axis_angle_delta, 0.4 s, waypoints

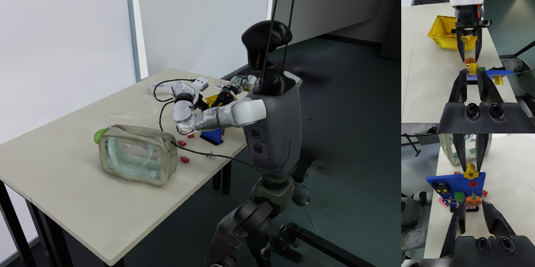R 281 -102 93, 11 87 -48, 98 -17 -7, 27. L 286 -53 135, -13 -74 -66, -99 17 0, 14. Camera -434 949 760, 51 -69 -52, -80 -60 0

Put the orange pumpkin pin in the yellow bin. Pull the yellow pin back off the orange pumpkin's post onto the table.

right position: 0.2 -0.2 0.7; rotation: 0.44 -0.86 0.24 2.3; gripper: 1.4
left position: 0.2 0.3 -0.4; rotation: 0.60 0.30 0.74 1.6; gripper: 0.0
